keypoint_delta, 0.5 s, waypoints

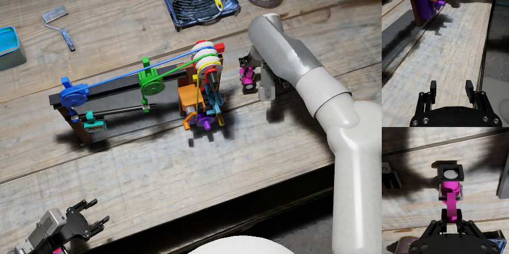R 187 955 608, -4 97 25, -99 0 -15, 14. L -237 914 149, 70 42 59, 64 1 -77, 48. Camera 1067, 0 92 39, 100 0 0

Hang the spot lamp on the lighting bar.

R518474428478501496505498504 L500500500503500496497500503
